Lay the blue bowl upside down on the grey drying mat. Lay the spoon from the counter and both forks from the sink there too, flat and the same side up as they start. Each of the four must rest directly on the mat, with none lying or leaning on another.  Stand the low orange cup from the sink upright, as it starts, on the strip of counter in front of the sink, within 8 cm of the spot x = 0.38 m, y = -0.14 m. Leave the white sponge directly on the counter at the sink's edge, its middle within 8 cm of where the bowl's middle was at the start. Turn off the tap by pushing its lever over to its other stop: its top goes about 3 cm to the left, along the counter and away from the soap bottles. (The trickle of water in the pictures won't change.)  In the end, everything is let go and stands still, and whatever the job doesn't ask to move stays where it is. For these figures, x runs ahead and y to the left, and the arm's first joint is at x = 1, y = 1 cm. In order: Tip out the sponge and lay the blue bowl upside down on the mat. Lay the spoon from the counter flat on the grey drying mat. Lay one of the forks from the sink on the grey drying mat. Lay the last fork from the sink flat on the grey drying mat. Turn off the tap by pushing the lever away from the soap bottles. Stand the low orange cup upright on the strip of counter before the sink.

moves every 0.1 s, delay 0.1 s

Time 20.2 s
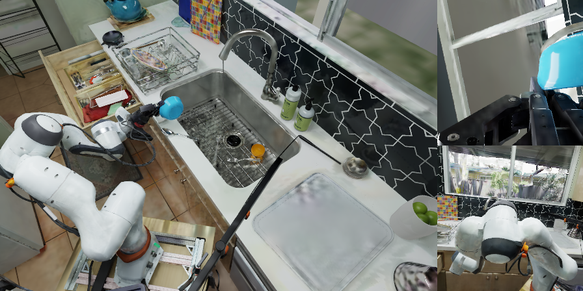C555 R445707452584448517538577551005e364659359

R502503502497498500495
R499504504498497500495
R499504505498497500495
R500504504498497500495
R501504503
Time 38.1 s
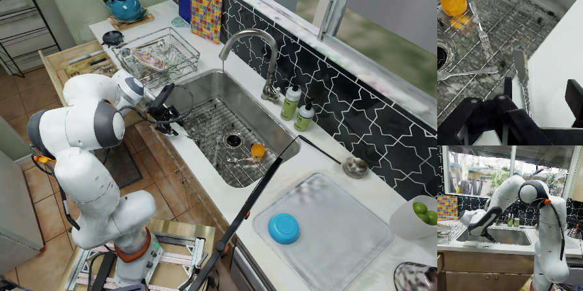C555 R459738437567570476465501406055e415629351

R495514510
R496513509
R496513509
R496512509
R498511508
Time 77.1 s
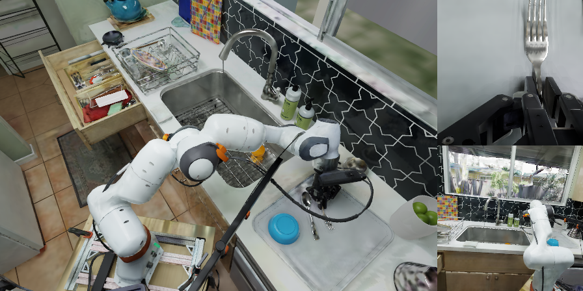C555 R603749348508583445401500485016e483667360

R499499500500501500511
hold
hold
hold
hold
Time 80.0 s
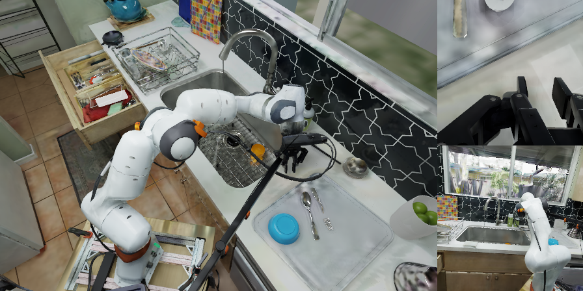C555 R573740386506584447401501490033e465654369

R462501526501502501505
R469501520
R468501521501502501500
R466501523
R463502526501503501500
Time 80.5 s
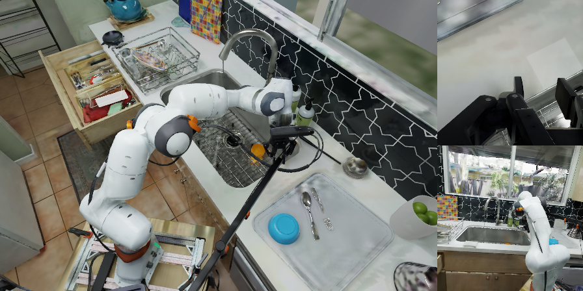C555 R563740395505585447400501491038e460652371

R470502520
R468503522
R467504524502503501500
R462505528503503501500
R469505521503503501500
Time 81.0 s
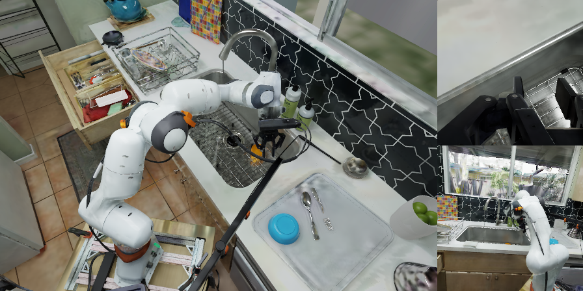C555 R553741405505584447400502493038e456651373

R468509523503503502506
R467513524503504502506
R464516527504505502505
R463521529504505502500
R464525530504505502500
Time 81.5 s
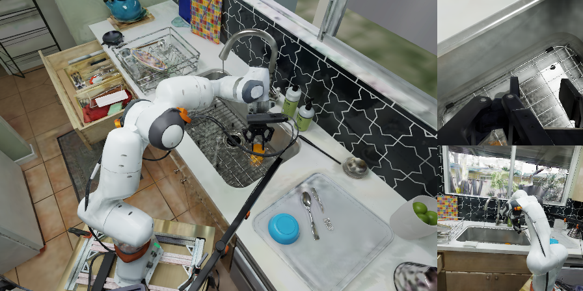C555 R542744416504586449400502496044e453651375

R465529530504506502500
R476524521503505502500
R479527521503505501500
R480530523503505501500
R477534528504505500500
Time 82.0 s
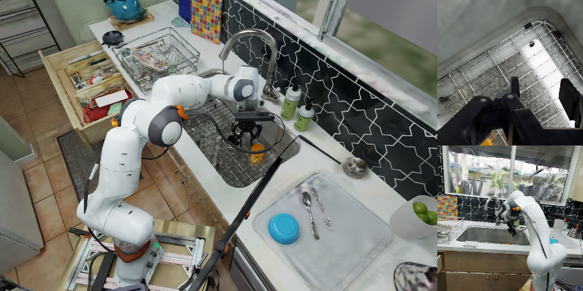C555 R532750423500587450400501501044e451652377

R483529525504504500500
R482530527504504500506
R481531529505504500506
R479533533505505500505
R486528527504504499500
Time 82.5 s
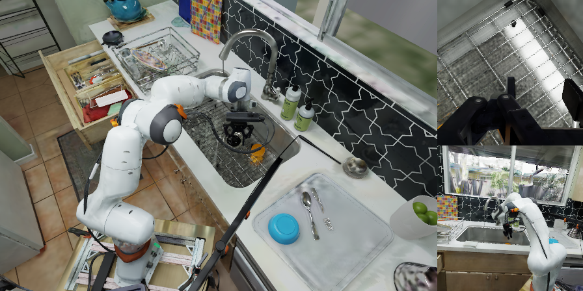C555 R522759432497588453400500506050e449656381

R485529528504504499500
R484531531504505499500
R480534534505505499500
R486529528504504499500
R485531529504504499505
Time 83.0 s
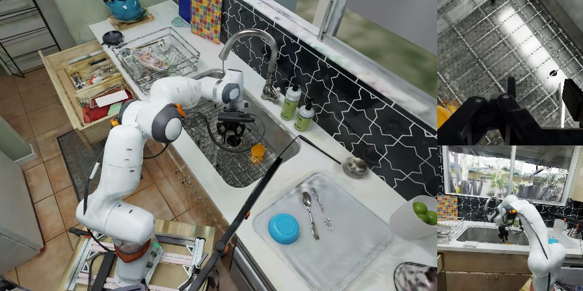C555 R514767441496589455401501510050e448660384

R485533530504505500505
R482537533505505500500
R483543533505505500500
R484547532504504499500
R487547529504504499500
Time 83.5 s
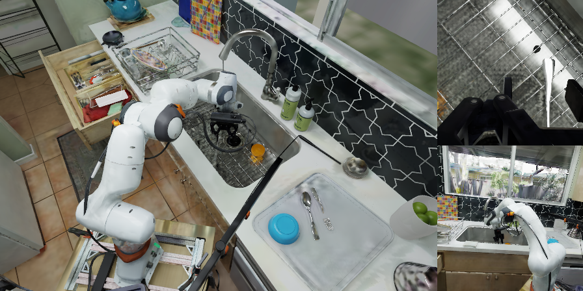C555 R507776449494590458401500514055e447665388

R493538523503503499500
R497534519503503500500
R499530516503502500500
R500528515503502500500
R500527514503502500500
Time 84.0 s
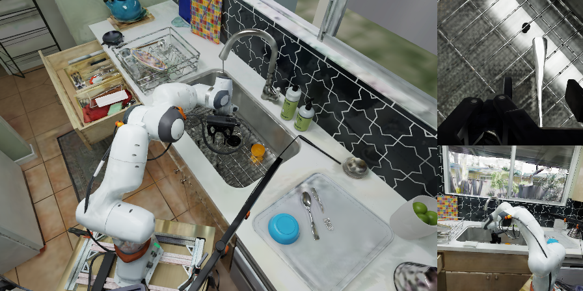C555 R502787454493591459401500517055e448672392

R500525513503502500500
R501523511503502500500
R501521511503502500500
R501520510503502500500
R501520510503502500500
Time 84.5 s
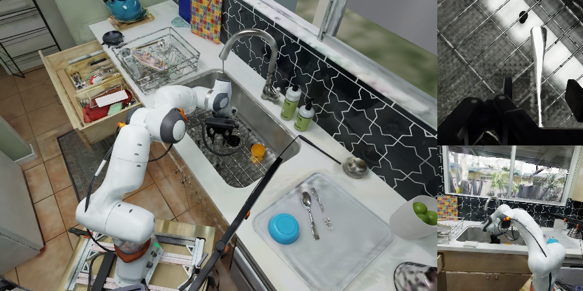C555 R501792456493591459401500517055e448675393

R501519510
R502517509
R502514508
R503512507
R503511506
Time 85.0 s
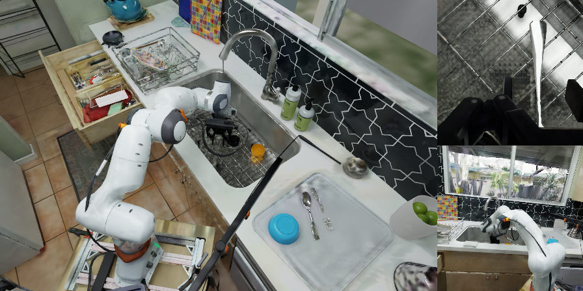C555 R501794457493591459402501518055e448678394

R503511506
R502511506
R503510504
R502507503
R502503502
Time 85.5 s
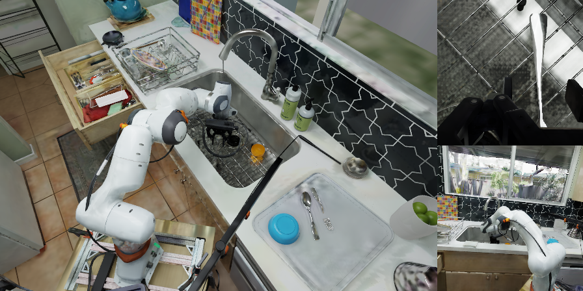C555 R501797458492592461402500519055e448679394

hold
hold
R500498499
R500499498
R500499498
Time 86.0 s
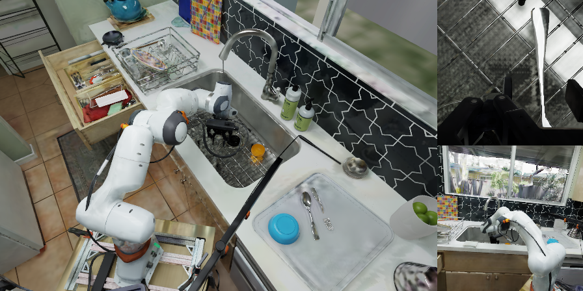C555 R502797459493592462402500519055e449680395

R500499498
R499499498
R499499498
R499499498
R499499498
R499499498
R498499498
R498499498
R498499498
R499499498
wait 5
R498501501500499500493
R498504502500499500493
R497507502500499500494
R498509503500499500490
R499511504500499500490
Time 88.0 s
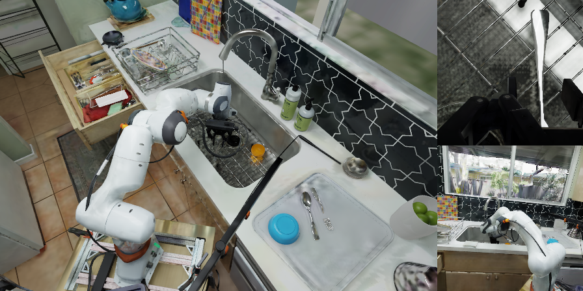C555 R501798458493592461402500518048e448680395

R500513505500499500490
R500515505500499500495
R501517506
R501517508
R502517509
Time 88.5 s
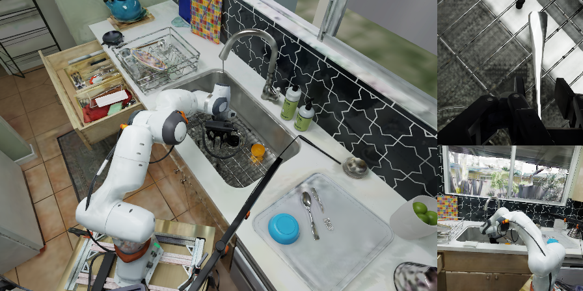C555 R500800457493591460402500517035e448681395

R503517510
R504516510
R504517511
R504518511
R504519511
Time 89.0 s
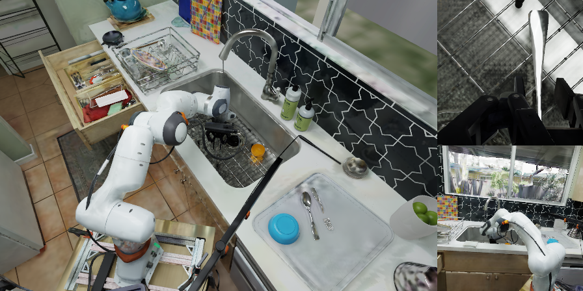C555 R500803457493591459401500517035e448683396

R504519511
R504516511
R504519511
R504522511
R504522511
R500500500500500500500
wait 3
R500500500500500500465
R500500500500500500465
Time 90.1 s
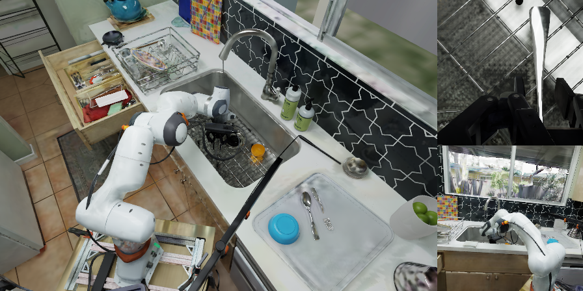C555 R500804457493591459401500517033e448684396

R500500500500500500467
R500501499500500500477
R501501499500500500487
R501501499500500500490
R501501499500500499490
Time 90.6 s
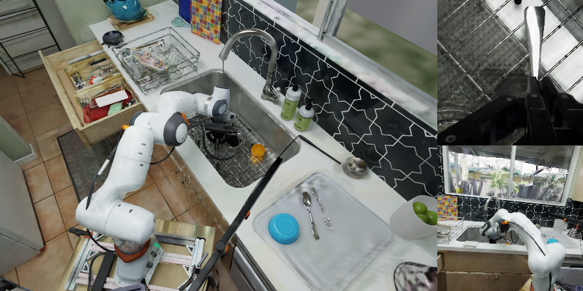C555 R499803457492591459401499517010e448683396

R501501499500500499490
hold
hold
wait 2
R501491501
R501481501
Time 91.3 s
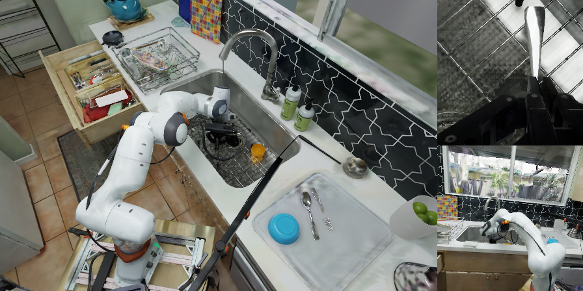C555 R499803457493591459401499516010e449682395

R500462502
R500444502
R498451500
R496464497
R496480495
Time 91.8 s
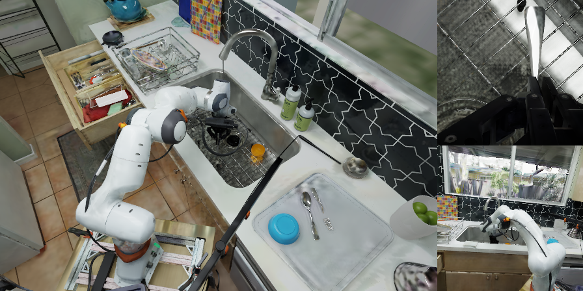C555 R501791459494592462401500516010e448676394

R496492494497501501490
R496496495497500501490
R497496496497500501490
R498495499
R500495501
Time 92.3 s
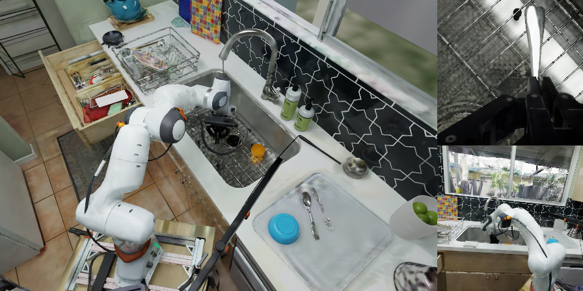C555 R499790457492591460401499517010e448674393

R501496502
R503497502
R503498502
R502500501
hold
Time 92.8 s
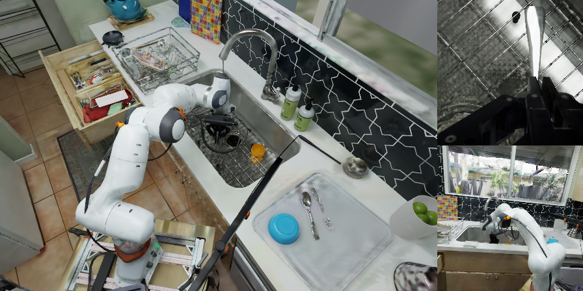C555 R500788457493591459401499516010e447674393

R500502501
R500503501
R500503501
R500502501
R500502501
R500502501
R500502501
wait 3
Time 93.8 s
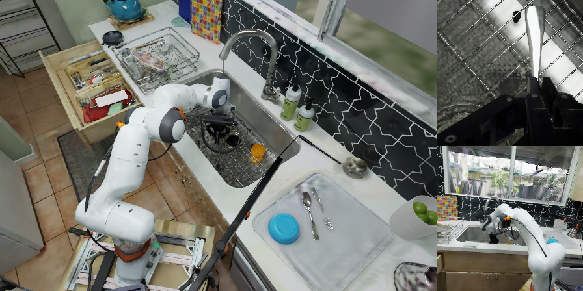C555 R500789457493591459401499516010e447674393

hold
R504495497
R507491494499499500490
R516479486498496500490
R524468479497494500490
R533454470495491500490
R539443464495489501490
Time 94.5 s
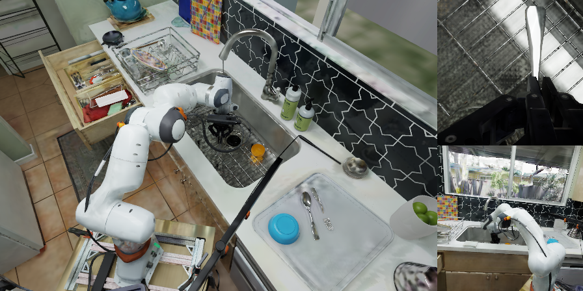C555 R506783453496590456401502513010e448672392

R541438461495488502490
R542437459495488502490
R540438458495488502490
R539440458495487502490
R538441458494487503490
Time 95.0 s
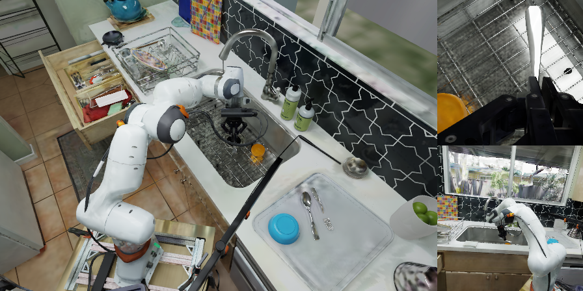C555 R524761440503586449400504501010e451665387

R538442458494487503490
R540447458495487503490
R543452459495487502490
R542464462496489502490
R539476465497491503490
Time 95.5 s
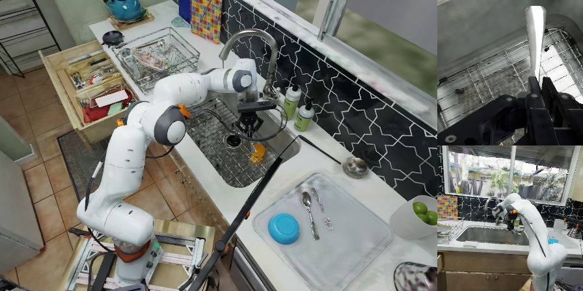C555 R539743427510582444401504488010e453659382

R537484468497492503490
R526491478498493503490
R527494480498494502490
R531497480499493501490
R538498477499493501490
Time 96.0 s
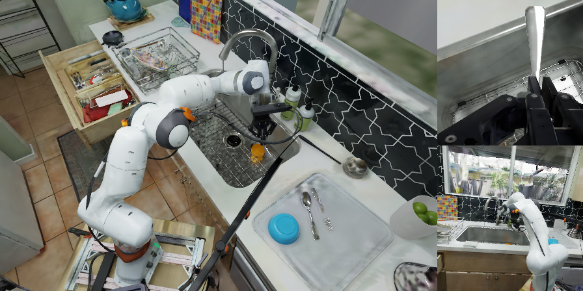C555 R551738416512580441401502483010e457658378

R535500481499493501490
R539502481500493501490
R542503481500493500490
R546503479499492500490
R539503484499493500490
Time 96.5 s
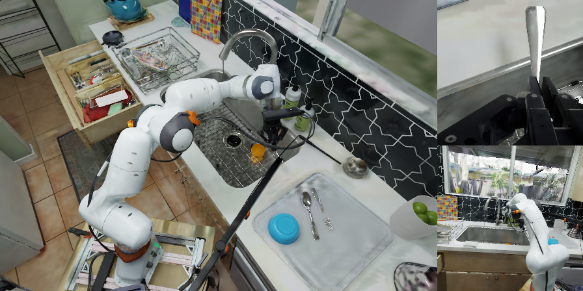C555 R564736406514578439402501479010e461660377

R541503483499492500490
R543502483500492500490
R547502480499492500490
R540502483500493500490
R542502482500493500490
